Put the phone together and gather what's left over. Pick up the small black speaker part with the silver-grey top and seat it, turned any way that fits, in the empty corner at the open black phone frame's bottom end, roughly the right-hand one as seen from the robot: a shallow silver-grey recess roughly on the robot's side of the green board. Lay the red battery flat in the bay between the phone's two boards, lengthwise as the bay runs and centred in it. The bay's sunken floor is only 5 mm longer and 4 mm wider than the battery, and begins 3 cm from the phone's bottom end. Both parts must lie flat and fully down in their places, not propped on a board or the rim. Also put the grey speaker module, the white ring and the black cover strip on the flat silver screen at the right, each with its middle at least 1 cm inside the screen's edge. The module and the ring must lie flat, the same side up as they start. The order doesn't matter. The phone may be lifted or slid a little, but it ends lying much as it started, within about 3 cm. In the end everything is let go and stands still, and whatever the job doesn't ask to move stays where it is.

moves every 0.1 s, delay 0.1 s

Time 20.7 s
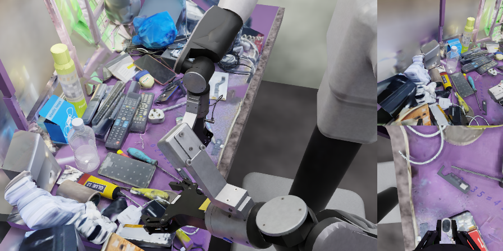C547 R501694407499600494408501538016e540594472 L483631329436559549561499579071e595633302

hold
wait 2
R498501507e501499505
R494502526501499502490e503496517
R491503551503498504490e506490533
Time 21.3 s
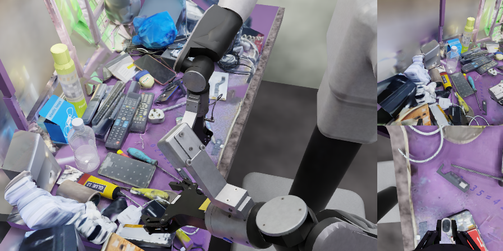C547 R500694409498600494407501537016e541593475 L483631329436559549561499579071e595633302

R493504573504496505490e512485547
R501503587504495503490e519481557
R514502593503494501490e527479561
R526500589502494500490e535478561
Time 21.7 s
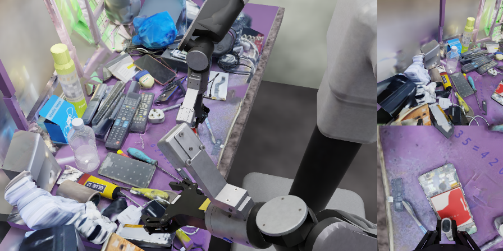C547 R500695438493600498405494530016e547587492 L483631329436559549561499579071e595633302

R539499579500494498490e541480557
R545498563498494496490e543484549
R546498547497495496490e540488540
R538497531497496497490e533492529
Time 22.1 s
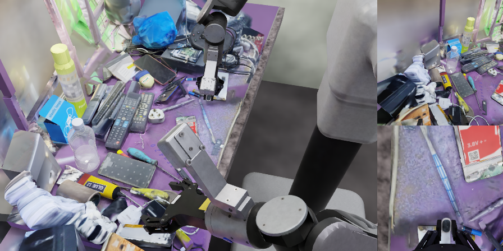C547 R515695466496600497402497520016e561580513 L483631329436559549561499579071e595633302

R525498517498498498490e521495517
R509499506e509498506
R502499501
hold
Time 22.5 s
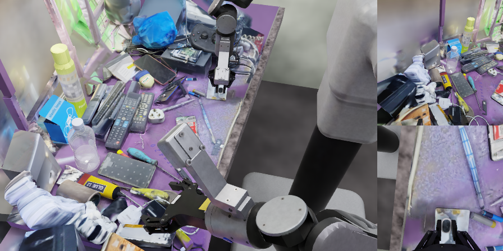C547 R523695472499600495401500517016e569578519 L483631329436559549561499579071e595633302

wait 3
R500508501
R500517501
R500517501
R501513500e501516502
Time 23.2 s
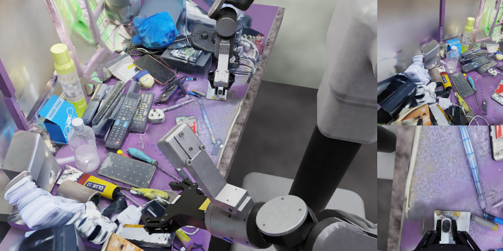C547 R523698473498600495401499517016e569580519 L483631329436559549561499579071e595633302

R500506500500499499514e504514504
R501502499499500499509
R500495500500500500506
R500491500
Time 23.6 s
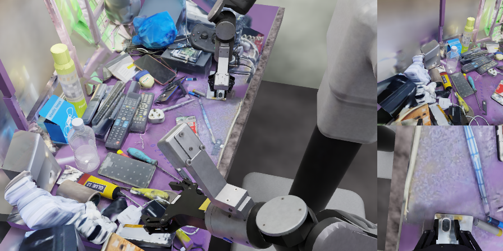C547 R523700473499600495401500516025e569583520 L483631329436559549561499579071e595633302

R495475491497493501505
R491461482493486501505e507484504
R491472488495490501500e506490503
R494489497
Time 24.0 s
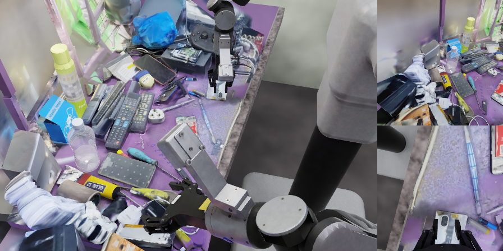C547 R522690469500599490400501504029e571580521 L483631329436559549561499579071e595633302

hold
hold
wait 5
R496501498e498501498
R485501494501497502500e490504494
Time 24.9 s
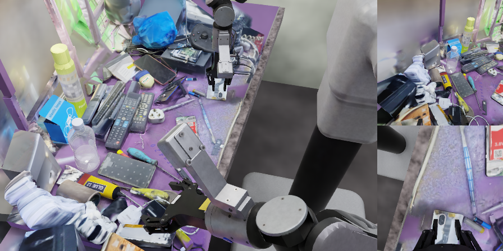C547 R521689468500599489400500503029e571579521 L483631329436559549561499579071e595633302

R472502485501493503500e480508486
R460503473500491504500e472513478
R452504462499489504500e466518470
R450504449498487504500e463524462
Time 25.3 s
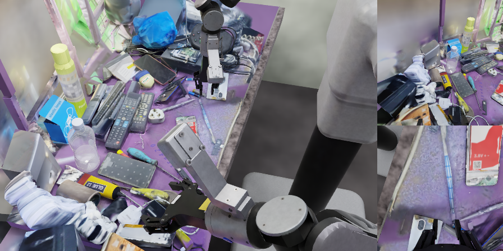C547 R508689462496599490400495494029e563583514 L483631329436559549561499579071e595633302

R451504437497487503500e463529455
R458505426495488502500e466533449
R467506419493489501500e472535445
R479508417492489499500e478536442
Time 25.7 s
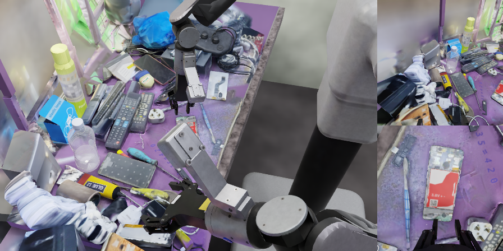C547 R489690438494599485403490477029e550594497 L483631329436559549561499579071e595633302

R490509419492491497500e484534441
R500509424492493495500e491531443
R508509433493495494500e496527448
R513509444494496493500e500522456
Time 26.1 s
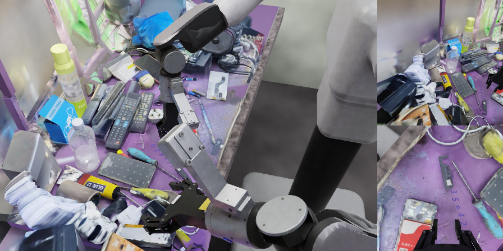C547 R484693410500597475406491466029e544606476 L483631329436559549561499579071e595633302

R514508458495497494500e502516466
R510505473496499496500e502510480
R505503488e501504491
R502501495
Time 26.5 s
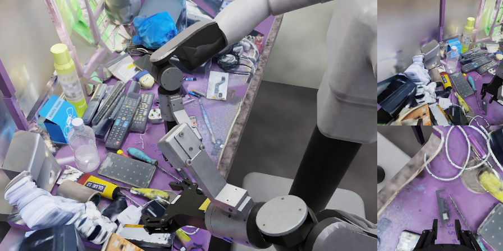C547 R488695396507595470407495463029e544611465 L483631329436559549561499579071e595633302

R501501497
R502500497
R502500498
R502500498
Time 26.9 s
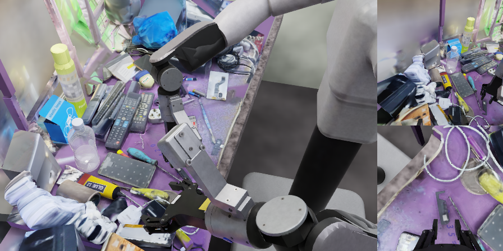C547 R488695396507595469407495463029e544611464 L483631329436559549561499579071e595633302

hold
hold
R500507500
R500513500
R501513500
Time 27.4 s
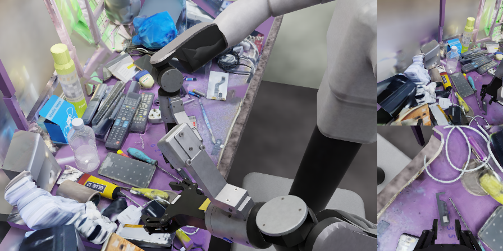C547 R488697396507595469407495463029e544612464 L483631329436559549561499579071e595633302

R501510499
R500507499
R500506499
R500504499500499500489
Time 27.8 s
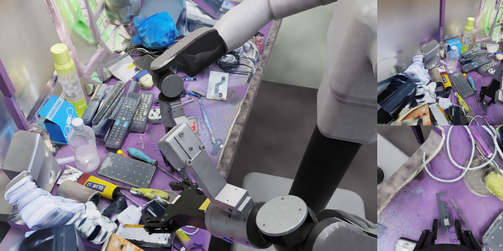C547 R488700396507595469407495463029e545613462 L483631329436559549561499579071e595633302

R501503499501499500489e498495498
R501502500501500500482e498495499
R499501502501499501488
R499501501500500501490
